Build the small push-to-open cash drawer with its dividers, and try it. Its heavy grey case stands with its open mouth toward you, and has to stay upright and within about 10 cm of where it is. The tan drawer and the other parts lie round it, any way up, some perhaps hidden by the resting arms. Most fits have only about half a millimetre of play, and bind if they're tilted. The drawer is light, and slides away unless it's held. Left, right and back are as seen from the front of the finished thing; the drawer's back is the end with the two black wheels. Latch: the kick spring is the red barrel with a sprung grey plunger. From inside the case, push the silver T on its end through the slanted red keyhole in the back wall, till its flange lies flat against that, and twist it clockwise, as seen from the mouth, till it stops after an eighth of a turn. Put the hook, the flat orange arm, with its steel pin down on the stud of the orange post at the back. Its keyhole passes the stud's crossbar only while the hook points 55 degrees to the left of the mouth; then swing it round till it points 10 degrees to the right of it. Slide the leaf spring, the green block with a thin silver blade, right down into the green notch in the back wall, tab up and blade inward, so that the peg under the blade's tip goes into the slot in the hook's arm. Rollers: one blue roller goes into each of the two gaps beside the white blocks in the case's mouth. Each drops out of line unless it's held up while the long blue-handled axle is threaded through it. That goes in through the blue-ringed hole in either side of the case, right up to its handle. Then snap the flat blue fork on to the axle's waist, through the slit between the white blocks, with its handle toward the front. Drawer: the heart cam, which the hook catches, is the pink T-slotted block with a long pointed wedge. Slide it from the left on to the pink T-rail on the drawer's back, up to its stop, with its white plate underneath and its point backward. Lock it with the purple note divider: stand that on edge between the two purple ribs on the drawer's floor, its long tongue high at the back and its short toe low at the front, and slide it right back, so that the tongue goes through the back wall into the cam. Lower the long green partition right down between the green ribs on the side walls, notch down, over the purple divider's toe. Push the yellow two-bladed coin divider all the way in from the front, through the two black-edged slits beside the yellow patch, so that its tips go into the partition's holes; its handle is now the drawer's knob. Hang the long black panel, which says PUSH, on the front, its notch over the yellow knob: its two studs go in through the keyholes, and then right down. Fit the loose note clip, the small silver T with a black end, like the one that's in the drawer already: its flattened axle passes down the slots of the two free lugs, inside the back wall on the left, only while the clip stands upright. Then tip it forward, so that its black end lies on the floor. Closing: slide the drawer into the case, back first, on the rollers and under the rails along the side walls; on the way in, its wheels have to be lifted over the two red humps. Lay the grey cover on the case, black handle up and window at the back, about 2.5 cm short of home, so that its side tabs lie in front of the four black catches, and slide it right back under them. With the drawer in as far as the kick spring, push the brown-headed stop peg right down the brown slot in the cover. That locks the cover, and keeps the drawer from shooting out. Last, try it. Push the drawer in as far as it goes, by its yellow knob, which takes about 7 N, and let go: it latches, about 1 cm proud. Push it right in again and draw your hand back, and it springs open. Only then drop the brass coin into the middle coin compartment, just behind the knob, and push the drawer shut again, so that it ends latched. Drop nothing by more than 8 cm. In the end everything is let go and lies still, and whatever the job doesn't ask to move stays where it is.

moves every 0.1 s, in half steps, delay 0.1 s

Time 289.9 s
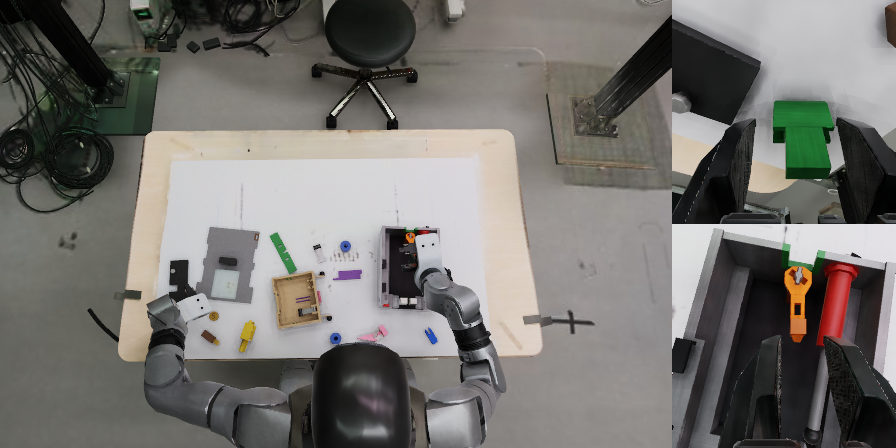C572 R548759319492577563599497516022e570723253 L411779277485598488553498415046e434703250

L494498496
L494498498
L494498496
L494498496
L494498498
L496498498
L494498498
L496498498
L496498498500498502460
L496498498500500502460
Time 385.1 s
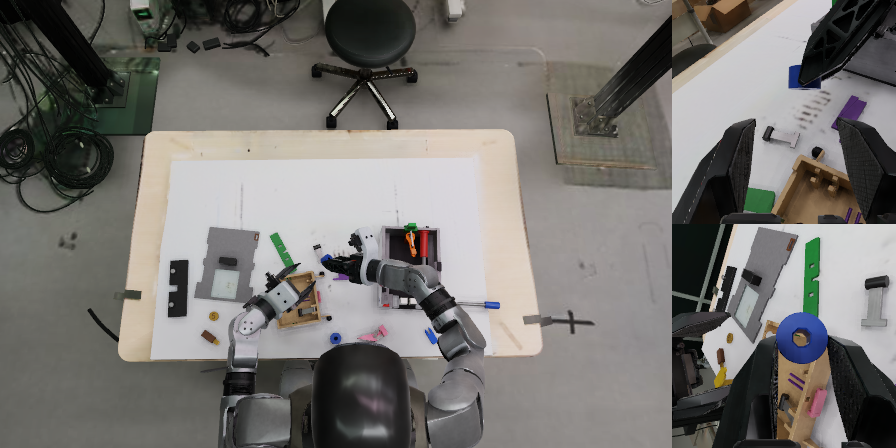C572 R497755314418550527557573537025e560719268 L489751307565533568564523427046e459730229

R482484499504496504490 L514490503
R482484499504496504490 L512490503
R482484499504496504490 L510492502
R482484499504496504490 L510492502
R482484499504496504490 L510492502
R480482497504494506490 L510492502
R480482497504494506490 L510492502
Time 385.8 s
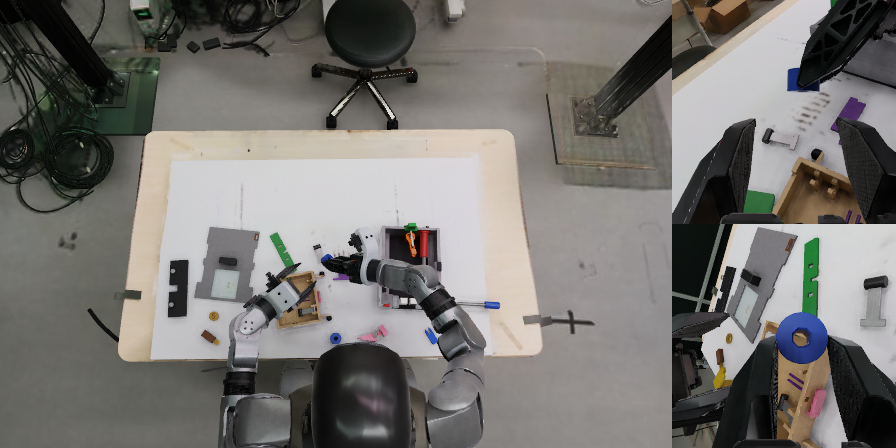C572 R497755314418550527557573537025e560719268 L489751307566532568564524427046e459730229

R484486499502496504490 L508492502
R486488501 L508492502
R486488501 L510492502
R488488499 L508492502
R488488499 L508492502
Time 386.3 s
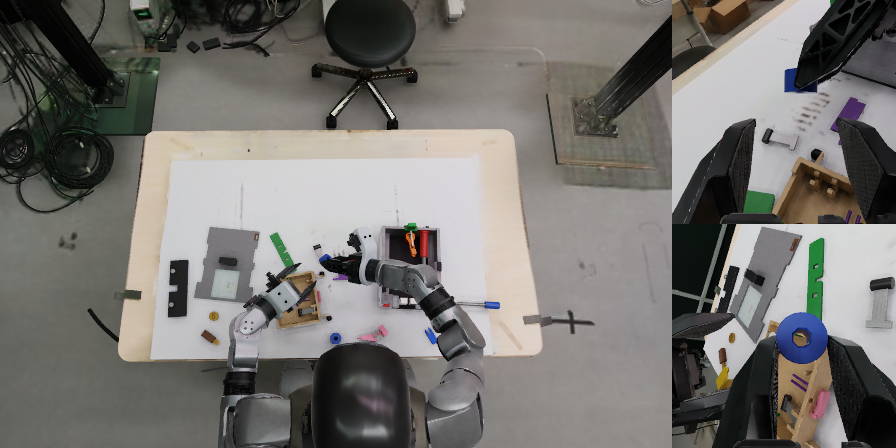C572 R496755313417550526556573538025e560719268 L489751307566532568564524427046e459730229

R486486499502496504490 L508492502
R488486501502498504490 L508492502
R488486501502498504490 L508492502
R488486501502498504490 L508494502
R486486501504498504490 L506496502
R486486499502496506490 L504496502
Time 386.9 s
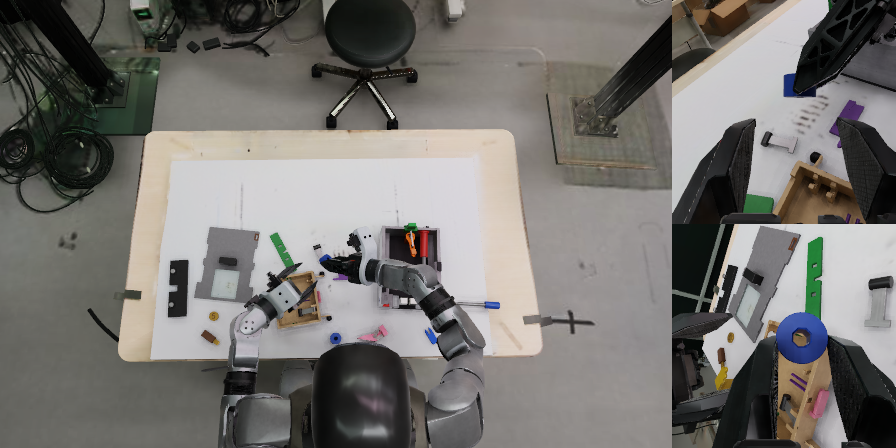C572 R496755313418550526557573538025e560719268 L490751307567532568563524426046e459730229

R490488500
R492490500
R492494500
R492494500
R494494500
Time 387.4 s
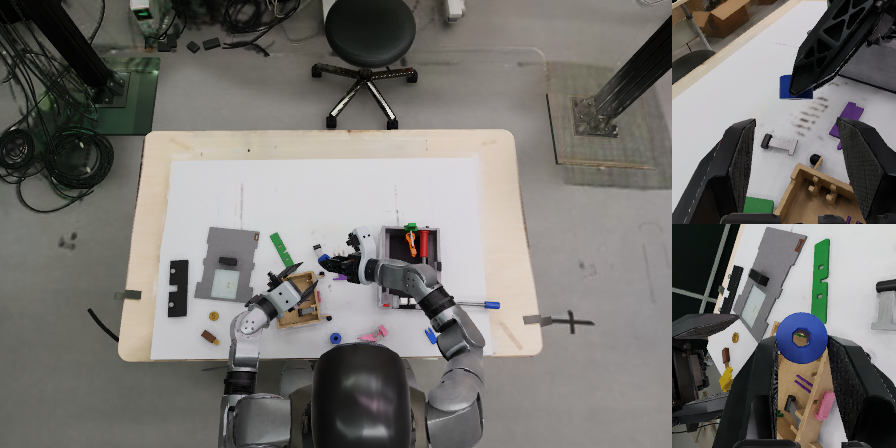C572 R495754313417549526555574538025e560719268 L490750308567531568563524426046e459730230

R492494500
R492494500
R492494500
R492492500
R492492500
R492492500
R492492500 L510506510
R492492500 L521512519498500498500
R492492500 L517514515
R494494500 L515518511
R494496498 L513516513
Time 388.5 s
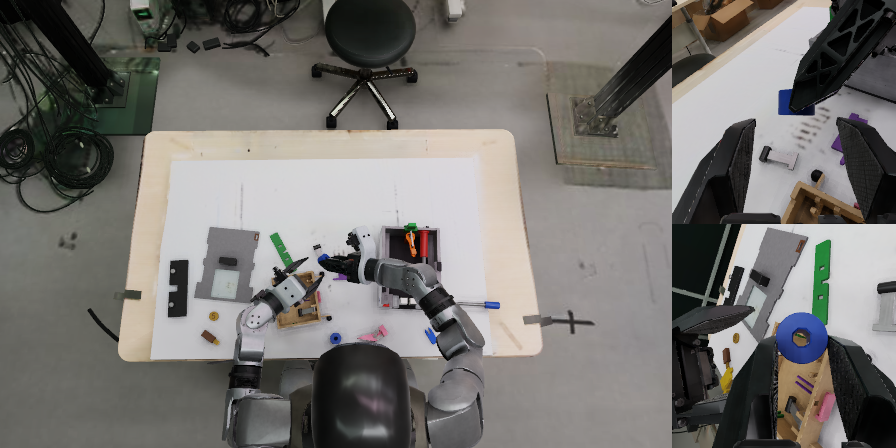C572 R495754313416548526555574539025e560719268 L494751311567530568564523426046e460731233

R496498498 L515516515
L508514508
L508512506
L508508506500502500500
L510508508
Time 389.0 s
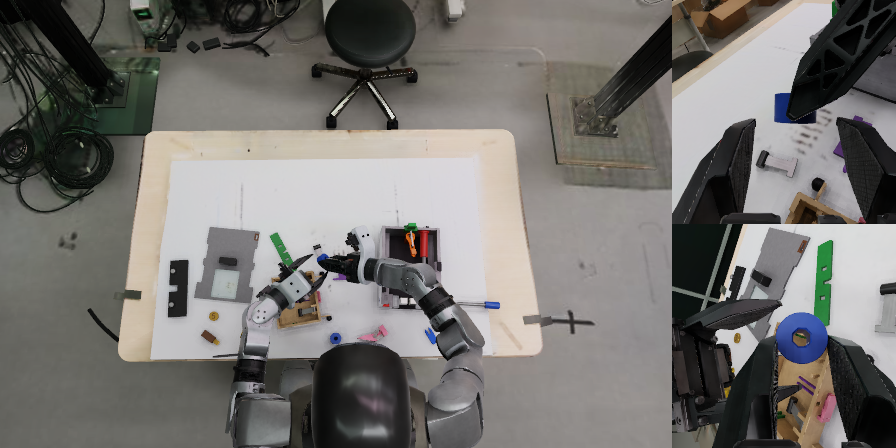C572 R495754313416548525554574539025e560718268 L496753313567530567564522426046e462731235

L508508506
L508506506
L508506508
L508506508
L506506504
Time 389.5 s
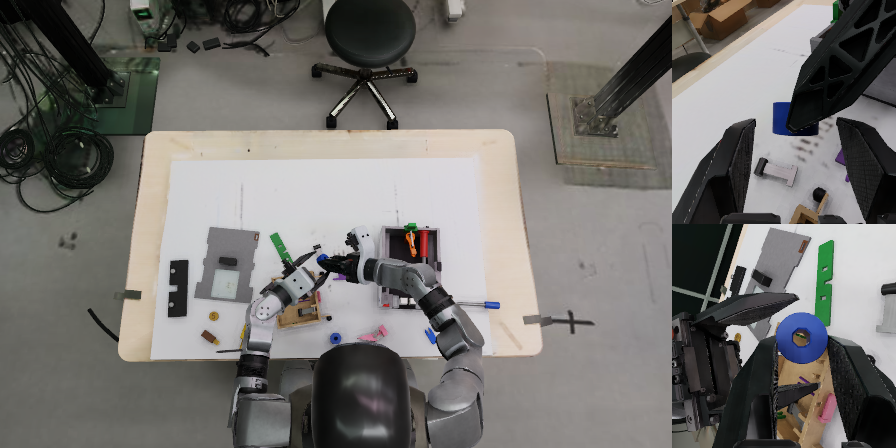C572 R494753313416548525554574539025e559719268 L497753315568530567564522426046e462732237

L504504500
hold
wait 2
L500500500
L496498500
L494496500502500502500
